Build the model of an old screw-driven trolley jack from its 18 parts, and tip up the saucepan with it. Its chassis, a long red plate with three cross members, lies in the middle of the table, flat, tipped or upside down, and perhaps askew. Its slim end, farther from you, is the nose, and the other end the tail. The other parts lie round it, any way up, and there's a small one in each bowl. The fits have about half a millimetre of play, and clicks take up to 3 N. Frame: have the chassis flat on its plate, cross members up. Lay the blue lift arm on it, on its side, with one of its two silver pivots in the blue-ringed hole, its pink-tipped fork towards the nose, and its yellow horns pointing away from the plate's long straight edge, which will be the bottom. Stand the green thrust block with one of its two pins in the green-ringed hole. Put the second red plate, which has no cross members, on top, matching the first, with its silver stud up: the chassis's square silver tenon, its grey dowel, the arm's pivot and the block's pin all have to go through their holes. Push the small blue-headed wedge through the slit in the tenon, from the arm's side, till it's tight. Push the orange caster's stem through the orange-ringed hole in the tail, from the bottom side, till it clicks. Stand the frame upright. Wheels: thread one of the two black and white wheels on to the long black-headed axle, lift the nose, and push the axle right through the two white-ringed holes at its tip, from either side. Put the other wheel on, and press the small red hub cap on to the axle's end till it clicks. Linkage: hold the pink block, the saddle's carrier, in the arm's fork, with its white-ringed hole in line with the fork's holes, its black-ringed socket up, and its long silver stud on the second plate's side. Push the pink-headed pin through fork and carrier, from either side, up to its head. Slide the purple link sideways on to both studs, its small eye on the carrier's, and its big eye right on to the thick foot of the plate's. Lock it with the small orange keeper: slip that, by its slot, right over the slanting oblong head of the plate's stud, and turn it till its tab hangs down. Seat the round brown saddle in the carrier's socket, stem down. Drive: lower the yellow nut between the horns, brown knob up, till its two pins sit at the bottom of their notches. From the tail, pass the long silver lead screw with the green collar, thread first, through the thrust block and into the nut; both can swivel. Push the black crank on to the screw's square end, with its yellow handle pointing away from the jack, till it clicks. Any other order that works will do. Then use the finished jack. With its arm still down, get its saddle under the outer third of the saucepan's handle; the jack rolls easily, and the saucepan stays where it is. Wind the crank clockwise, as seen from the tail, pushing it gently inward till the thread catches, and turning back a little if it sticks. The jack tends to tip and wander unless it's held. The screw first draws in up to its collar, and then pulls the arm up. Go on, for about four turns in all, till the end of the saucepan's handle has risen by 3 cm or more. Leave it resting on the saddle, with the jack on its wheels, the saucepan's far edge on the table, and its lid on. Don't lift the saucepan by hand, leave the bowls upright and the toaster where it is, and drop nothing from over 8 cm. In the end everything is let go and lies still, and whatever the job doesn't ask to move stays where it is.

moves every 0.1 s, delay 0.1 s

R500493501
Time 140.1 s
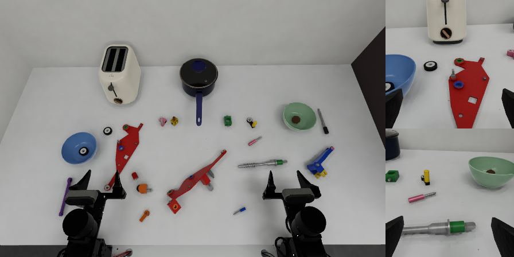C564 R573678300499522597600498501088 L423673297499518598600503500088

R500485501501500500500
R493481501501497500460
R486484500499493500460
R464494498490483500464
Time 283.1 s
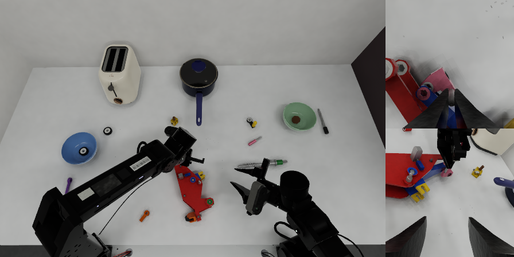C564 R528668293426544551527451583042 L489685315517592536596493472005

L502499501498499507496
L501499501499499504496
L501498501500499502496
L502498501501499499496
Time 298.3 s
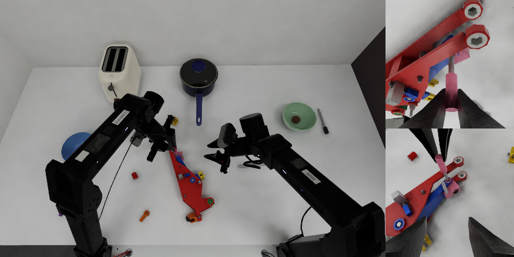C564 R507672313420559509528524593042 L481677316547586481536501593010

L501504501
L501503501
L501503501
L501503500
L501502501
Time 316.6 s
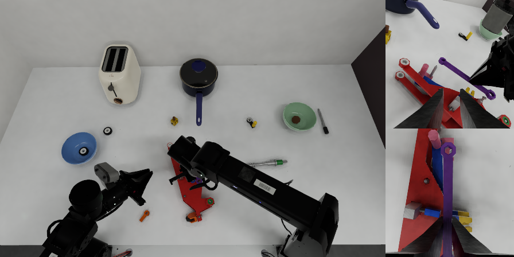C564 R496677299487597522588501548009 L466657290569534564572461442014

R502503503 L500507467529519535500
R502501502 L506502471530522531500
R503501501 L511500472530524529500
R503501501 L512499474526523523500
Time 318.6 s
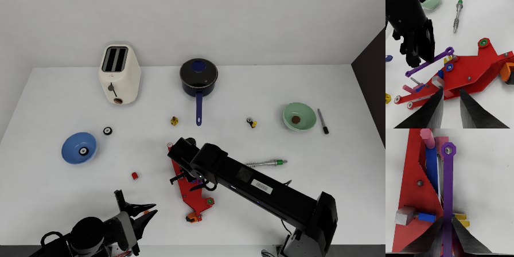C564 R497679300490597524588497547009 L472658267576542549526549417014

R499500501502500498492
R499501501
R499501500
R499501500
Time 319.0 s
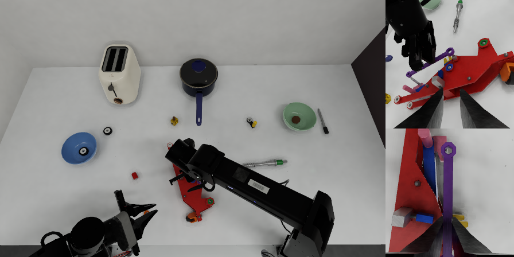C564 R497680300492596526588495547009 L472658267576542549526549417014

R499503500
R498504500
R498504500
R499503501
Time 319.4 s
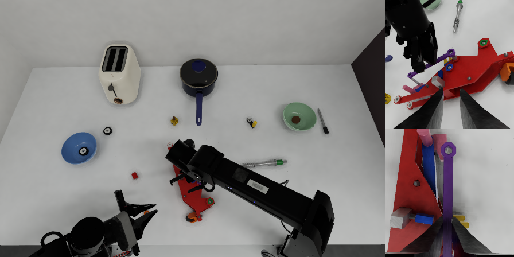C564 R497681300492596526588495547009 L472658267576542549526549417014

R499504500
R499503500
R499502500
hold
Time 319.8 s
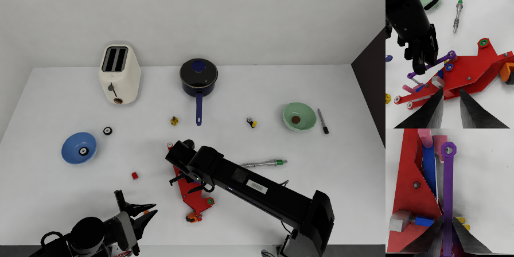C564 R497682300492596526588495546009 L472658267576542549526549417014

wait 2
R499504499499499499492
R500506500498500499492
R500505500
R500505501498500500492
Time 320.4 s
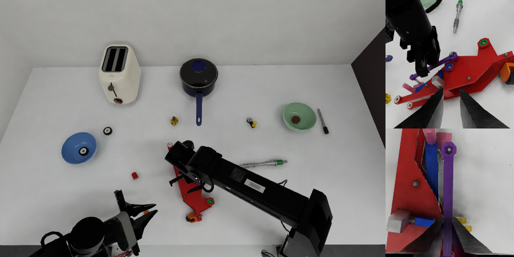C564 R497683300493597525588494547009 L472658267576542549526549417014

R500505501
R499504500
hold
hold
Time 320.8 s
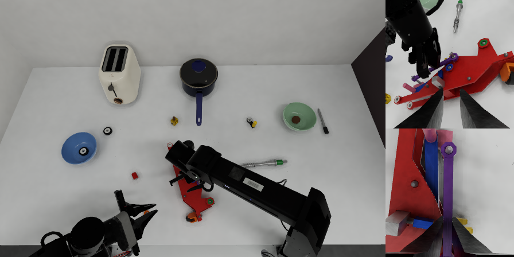C564 R497684300493597523588495547009 L472658267576542549526549417014

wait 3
R500501501500500500514
R500501501500500500508
hold
R500498500
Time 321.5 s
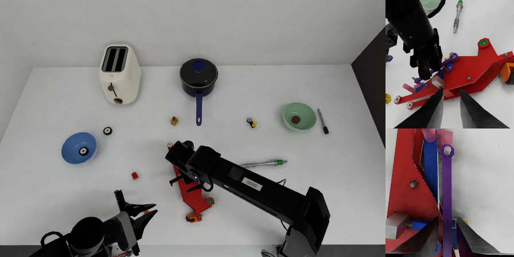C564 R497685300493597523588495547017 L472658267576542549526549417014

R500498500
R500498500
R500498500
hold
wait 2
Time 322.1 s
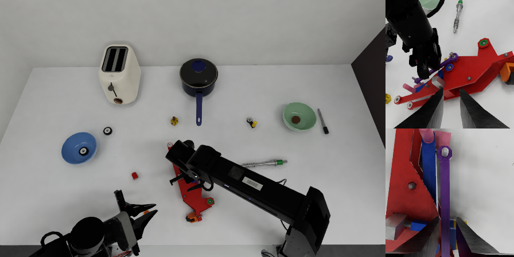C564 R497685300493597523588495546017 L472658267576542549526549417014

R501494498 L496506499496498502512
R501488497 L492511499491496504512
R503475492499500505500 L485519497480490510507
R505465488498501511500 L481525495471486514500
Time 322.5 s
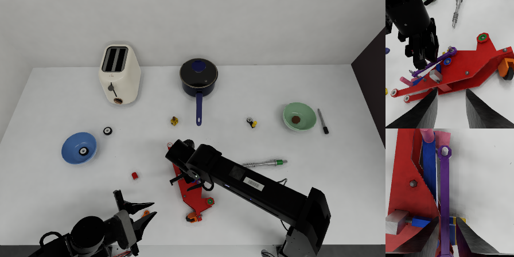C564 R498681299492597523588496547017 L469661266571551548528541413025

R511470485497501521500 L478527494465480518500
R517482482496500529500 L476528494463477519500
R518490484498499533500 L477526494464474520500
R515491485502498535500 L477526492465473521500
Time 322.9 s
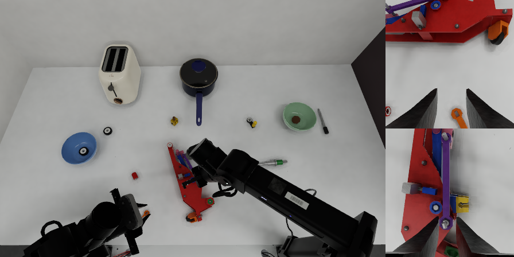C564 R505673293462591519586527544017 L462669266544584533547510412025

R515493485506497534500 L480527492468472522500
R517493484509496533500 L481528492470472522500
R519493485512496531500 L485531493476476520500
R521493484515496530500 L488533493481480517500
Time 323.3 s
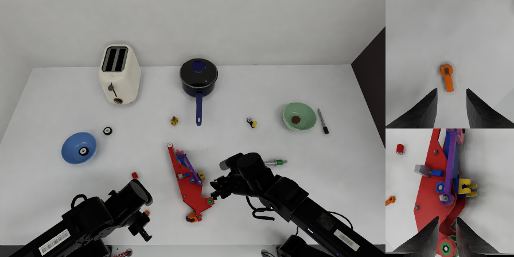C564 R514673286429567524568555548017 L456681264510599507574497433025

R521493483517497525500 L493526495490489510500
R521493483518498521500 L496520496496495504500
R521492484517500516500 L498510498
R520493484515501512500 L498505497
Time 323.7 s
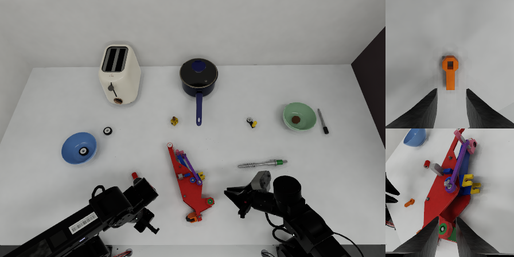C564 R524673280415539535553562559017 L455688263503600500581498441025

R515494487512501508500 L497502497
R511497488507501505500 L496502496
R505498493504500502500 L496502496
R501499496 L496502496
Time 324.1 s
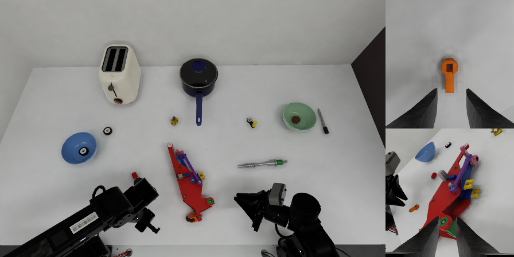C564 R529671276414529542550559563017 L456688263503600500581497441025

R499500498 L496501497
R499499498 L497501498
R499499499 L498501499
hold
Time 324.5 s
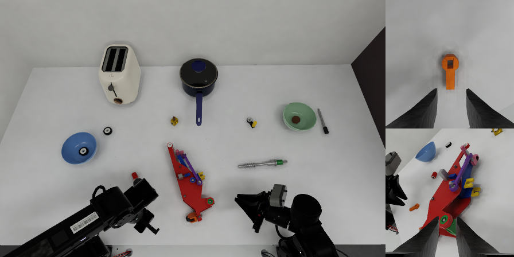C564 R529671276414529541550559563017 L455688263502600499581498441025

hold
hold
hold
hold
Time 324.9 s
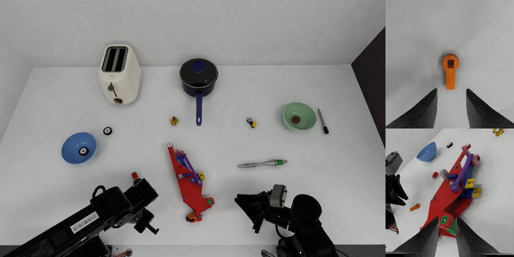C564 R529671276413528541550558564017 L455688263502600499581498441025

hold
hold
L500505500
L501510500
L502512501
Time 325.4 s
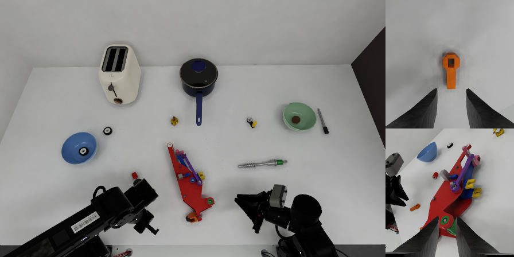C564 R529671276413528541549558565017 L454690262501600498581498441025

L503511502
L502510502
L502508502
L502506502
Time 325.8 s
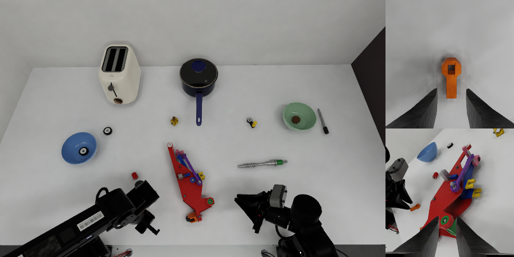C564 R529671276413528541549558565017 L454694262501600498581498441025

L502506501
L502507501
L502506501
L502504502
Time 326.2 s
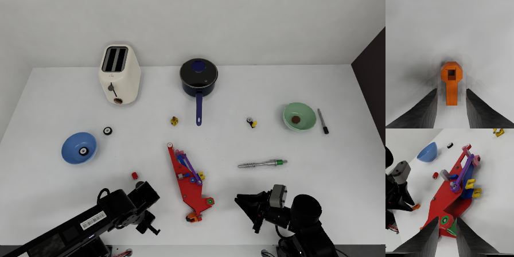C564 R529671276413528541549558565017 L454697262501600498581498441025

L502501501501500499475
L502500501501500500475
L502500501500500500488
L501500501500500500492
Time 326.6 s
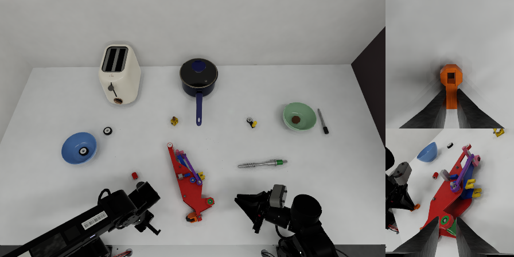C564 R529671276413528541549558565017 L454697262501600498580498441009

L501500502501500499492
L501500501501500499492
hold
hold
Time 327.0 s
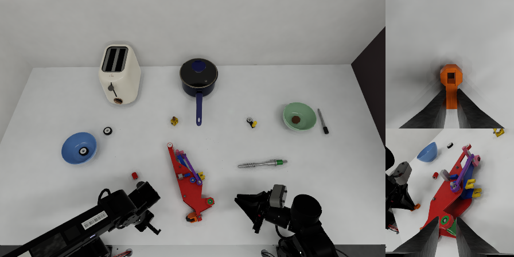C564 R529671276413528541549558565017 L455697262502600498580498441009

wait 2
L500492501
L500484501
L510470506500515501492
L518461511500529501492
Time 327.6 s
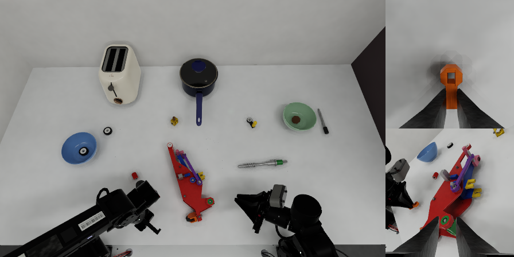C564 R529671276413528541549558565017 L456692264502600499577498437009

L531461520501541501492
L537464525501546502492
L543470529501548502492
L545473529500549502492
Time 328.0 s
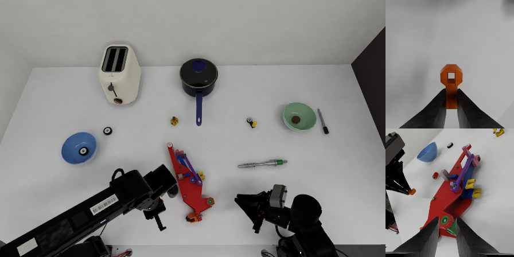C564 R529671276413528541549558565017 L469679272502600500541499409009

L546478529500550502492
L546481529500550502492
L543489527500549503492
L540496525500547503492
